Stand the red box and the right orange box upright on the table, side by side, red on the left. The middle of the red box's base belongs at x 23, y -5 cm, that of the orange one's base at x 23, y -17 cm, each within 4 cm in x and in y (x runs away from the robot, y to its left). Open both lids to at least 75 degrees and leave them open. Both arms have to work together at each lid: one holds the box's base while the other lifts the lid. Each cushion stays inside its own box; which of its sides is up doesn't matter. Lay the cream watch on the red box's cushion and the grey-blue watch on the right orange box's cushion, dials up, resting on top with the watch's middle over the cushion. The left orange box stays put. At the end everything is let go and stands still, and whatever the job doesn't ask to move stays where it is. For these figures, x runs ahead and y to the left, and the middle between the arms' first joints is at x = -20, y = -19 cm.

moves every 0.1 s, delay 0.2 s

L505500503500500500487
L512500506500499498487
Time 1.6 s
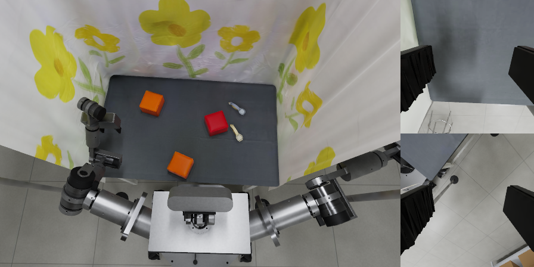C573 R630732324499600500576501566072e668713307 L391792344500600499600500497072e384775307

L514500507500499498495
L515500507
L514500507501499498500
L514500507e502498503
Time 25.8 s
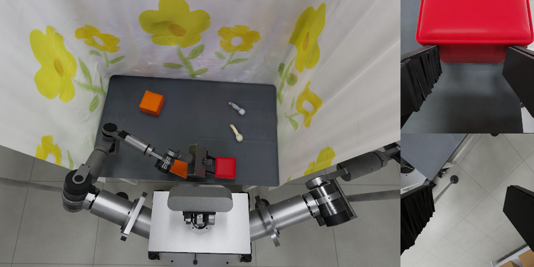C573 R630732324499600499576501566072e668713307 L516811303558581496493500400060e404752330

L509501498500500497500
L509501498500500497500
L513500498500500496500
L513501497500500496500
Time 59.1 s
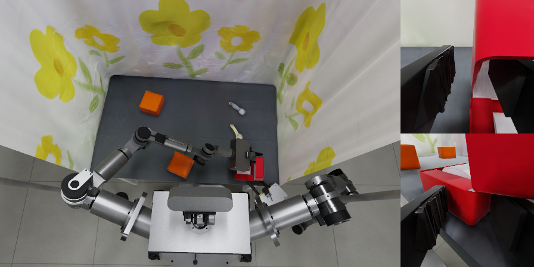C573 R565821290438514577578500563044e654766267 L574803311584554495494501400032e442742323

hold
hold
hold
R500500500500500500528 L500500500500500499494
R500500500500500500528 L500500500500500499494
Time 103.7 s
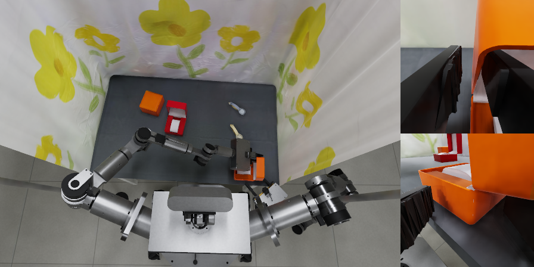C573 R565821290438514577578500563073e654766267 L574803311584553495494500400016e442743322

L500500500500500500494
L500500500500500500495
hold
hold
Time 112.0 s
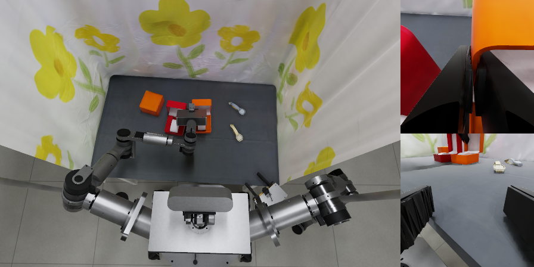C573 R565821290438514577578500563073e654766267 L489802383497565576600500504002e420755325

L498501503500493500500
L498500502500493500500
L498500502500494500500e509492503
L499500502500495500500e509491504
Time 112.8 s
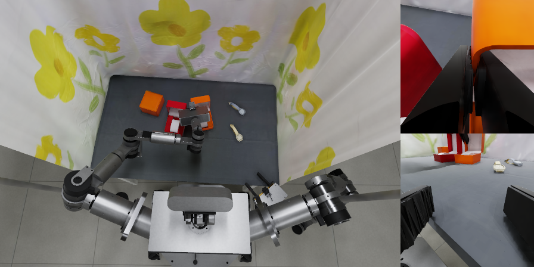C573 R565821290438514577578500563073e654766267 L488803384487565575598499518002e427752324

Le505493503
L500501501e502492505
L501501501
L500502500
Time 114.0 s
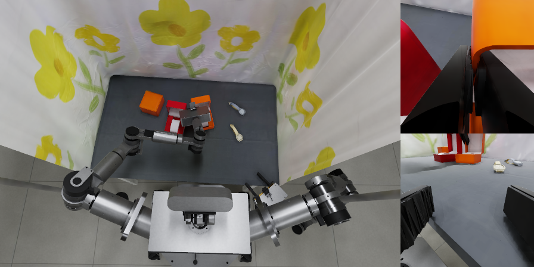C573 R565821290438514577578500563073e654766267 L488804385485564575598499520002e429750325

L499501500500499500514
L500500500500499500512
hold
hold
hold
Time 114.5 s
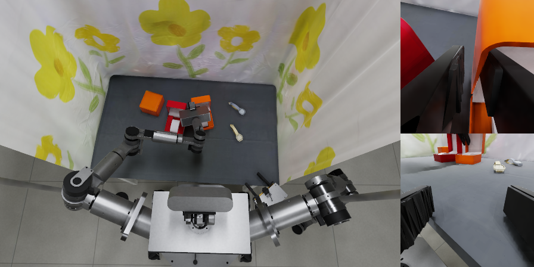C573 R565821290438514577578500563073e654766267 L488804385484564575598499521014e429750325

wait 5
L500500498
L501499495
L503498488
L505498483
L507497477
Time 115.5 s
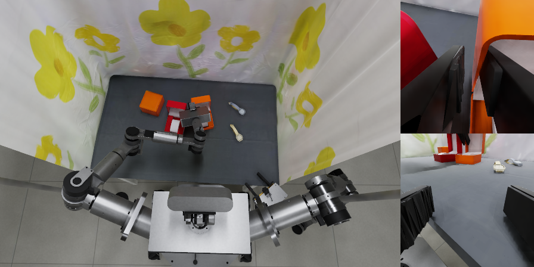C573 R565821290438514577578500563073e654766267 L488803383484564575598499522014e429750325

L509496472e509497498
L516494474499505499540e506494501
L521491478499510499540
L527490480499514498532
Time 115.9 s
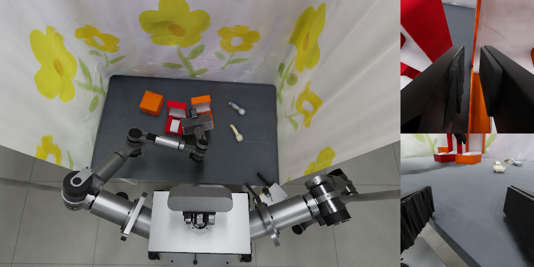C573 R565821290438514577578500563073e654766267 L491802372485565575598499520027e432750324

L531488481499517497518
L534489483499518498500
L535491486499518498500e501487508
L538495488498517497500e501486508
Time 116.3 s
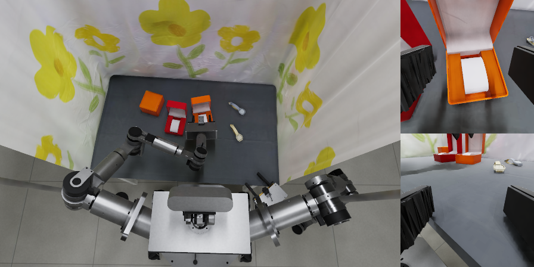C573 R565821290438514577578500563073e654766267 L503798363504566575600496498071e432748325

L539498492498517497500
L541502495498517496500
L543505498497516495500
L545508500497516495500
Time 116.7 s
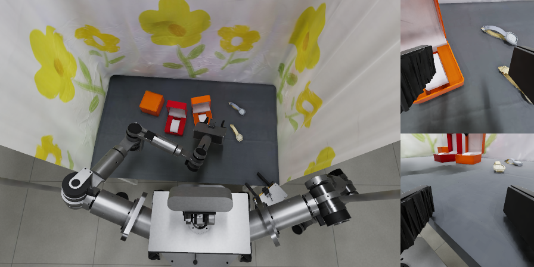C573 R565821290438514577578500563073e654766267 L521796358528567568595491471071e432744327

L547510501497516495500
L543510503498515496500
L541509502498515496500e511491499
L534513502498511497500e514493496
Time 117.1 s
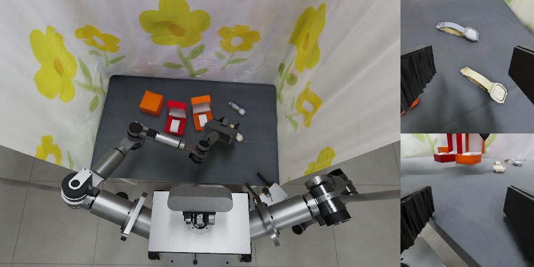C573 R565821290438514577578500563073e654766267 L541800358548568556584482449071e434742327

L526516505499507498500
L517517505500503499500
L511517503
L506513503
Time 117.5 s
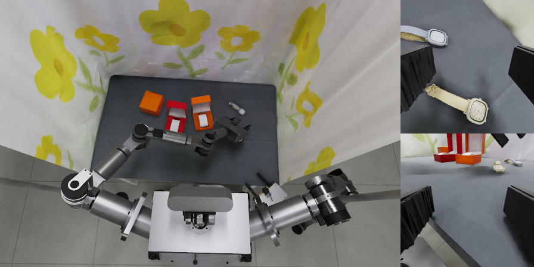C573 R565821290438514577578500563073e654766267 L555805359559566546574477437071e440741325

L503508501e507496498
L501503500e503494501
hold
hold
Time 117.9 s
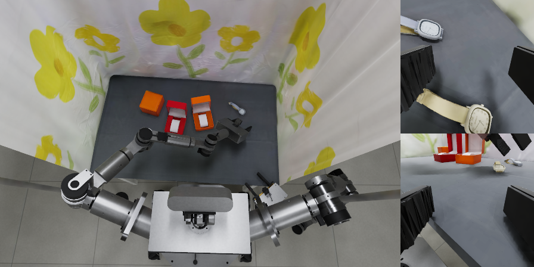C573 R565821290438514577578500563073e654766267 L557811359559567546574477437071e443742321

hold
L501506500
L501512500
L500514500
L500512499
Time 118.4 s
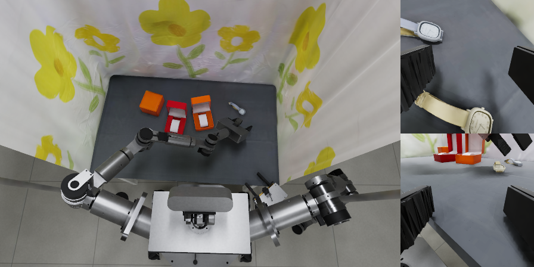C573 R565821290438514577578500563073e654766267 L557812360559567546574477437071e444742321

L500511499
L501513499e506500496
L501508499e505496499
L494502497500501501500
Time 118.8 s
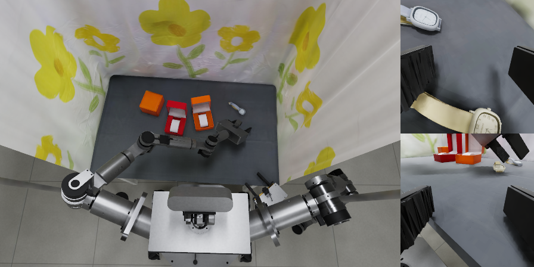C573 R565821290438514577578500563073e654766267 L558818359559567546574477437071e445744319

L489500495500502500500
L488501494500503500500
L487501496
L489500493500503500500
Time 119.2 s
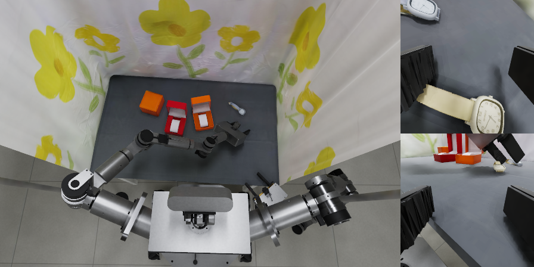C573 R565821290438514577578500563073e654766267 L555819357560567544573477435071e443744321

L490500491499504501500
L490501490499504501500
L491500490500504501500
L493500494499503501500e493494507
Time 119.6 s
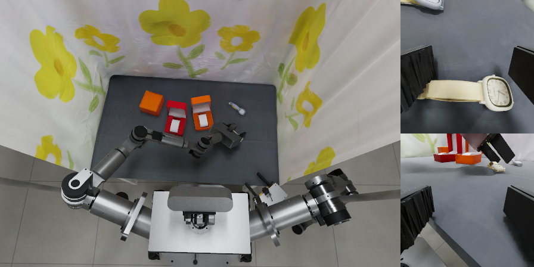C573 R565821290438514577578500563073e654766267 L551819353561568541570478432071e437744325

L494500492499504500500e493494507
L494500490500504500500
L494500489500504501500
L494500490500504501500
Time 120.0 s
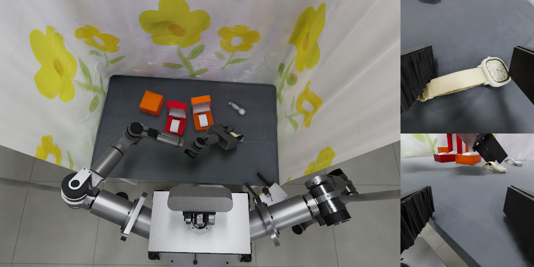C573 R565821290438514577578500563073e654766267 L547819350563569537566477429071e433742328

L495500491500504501500
L497501494
L498501494499503500500
L499500492499504500500
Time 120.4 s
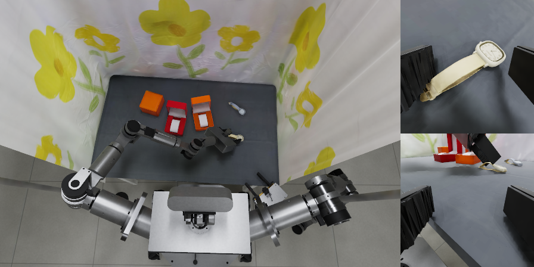C573 R565821290438514577578500563073e654766267 L545820345564570533562478425071e430741330

L498500493500503501500
L498500494500503501500
L499500494
L499500495500502501500
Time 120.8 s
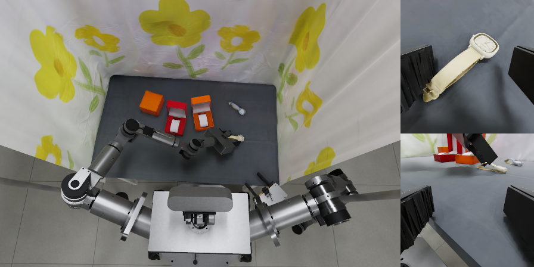C573 R565821290438514577578500563073e654766267 L544820342565570529559478422071e429740331

L500500495500503501500
L500500496
L499500496500502500500
L499500496
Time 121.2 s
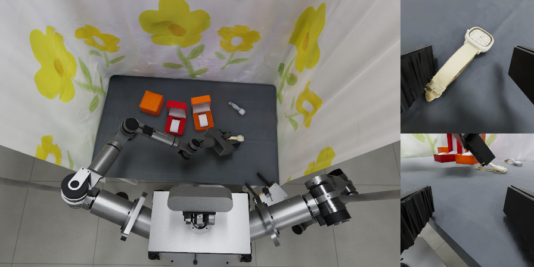C573 R565821290438514577578500563073e654766267 L544820340565571527556478420071e429739331

L500500497
L500500497
L500500497
L501500497500501500500
